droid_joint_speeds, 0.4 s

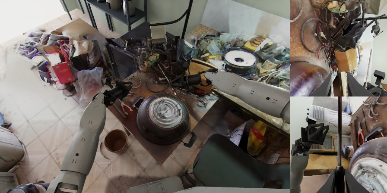R joints -36 -51 62 74 -104 -42 31, 615 -193 264, 25 91 -33, 17 -38 -91, 14. L joints 17 19 -26 -77 102 35 -10, 679 36 238, 57 -74 -36, 13 -35 93, 21. Torso joints -41. Base. Head -12 58. Camera 170 46 915, 52 -10 -85, -22 -98 -2

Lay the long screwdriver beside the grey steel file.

[0.15, 0.10, -0.09, 0.09, -0.40, 0.09, -0.12, 1.00, -0.08, 0.00, 0.02, -0.03, 0.06, 0.08, 0.33, 0.77, 0.000, 0.000, 0.000, 0.000, 0.00, 0.00]
